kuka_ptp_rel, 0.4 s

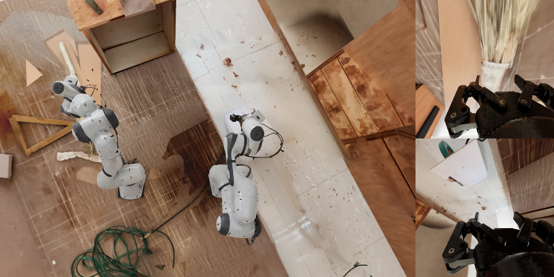R joints -5 -63 -6 -163 -2 128 -11, 349 -368 395, 47 0 -88, 1 100 1, 88. L joints 13 40 21 -107 -39 155 38, 574 695 47, 24 9 -97, -36 93 0, 88. Camera -7 0 1842, 15 -12 -98, -1 -99 12

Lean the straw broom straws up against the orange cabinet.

L: PTP_REL {A1 0.88, A2 2.10, A3 -1.08, A4 1.44, A5 -0.67, A6 0.79, A7 0.42}
